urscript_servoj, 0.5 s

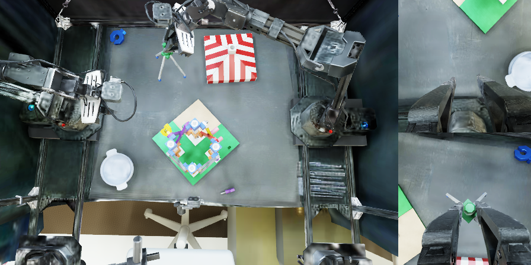R joints -28 22 -21 31 54 -46, 183 99 242, -13 68 -72, 98 17 -2, 14. L joints -8 -41 41 4 70 -10, -10 257 216, 0 -34 -94, -100 0 0, 28. Camera -218 -22 935, 18 1 -98, 3 -100 0
servoj([-0.4811, 0.3878, -0.3663, 0.5408, 0.9470, -0.8038]) # right
rq_move(197) # right
servoj([-0.1454, -0.7151, 0.7096, 0.0709, 1.2170, -0.1749]) # left
rq_move(137) # left

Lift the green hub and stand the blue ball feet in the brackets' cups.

servoj([-0.3336, 0.2123, -0.4757, 0.5206, 1.2224, -0.7448]) # right
rq_move(255) # right
rq_move(135) # left
